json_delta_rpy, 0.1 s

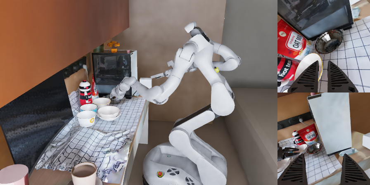R 342 -253 229, 93 3 -37, -8 -96 -28, 119. L 620 10 98, 58 -54 -61, -81 -28 -52, 29. Base. Camera -196 1767 850, 30 -89 -34, -95 -32 0

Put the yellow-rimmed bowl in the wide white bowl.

{"left": {"position": {"x": 6.9, "y": -0.8, "z": -10.1}, "grip": 0.25}}
